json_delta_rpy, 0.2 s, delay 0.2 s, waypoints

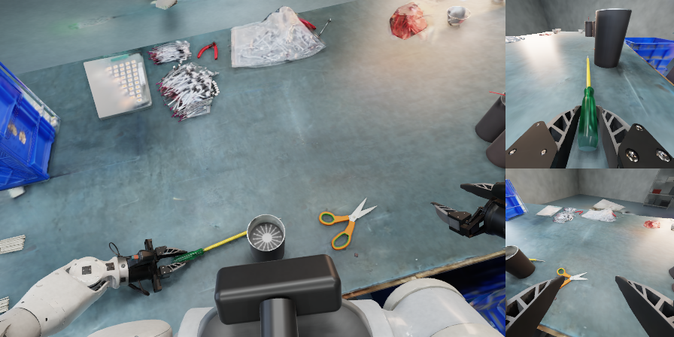R 254 -401 283, 75 32 -59, 39 -92 0, 82. L 280 249 23, 22 -85 -48, -97 -25 0, 23. Camera 1 4 914, 53 1 -85, -10 -99 -8

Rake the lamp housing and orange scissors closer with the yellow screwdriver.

{"left": {"position": {"x": 3.0, "y": 2.8, "z": -2.6}, "rotation": {"roll": 0.4, "pitch": -0.4, "yaw": 0.0}, "grip": 0.50}}
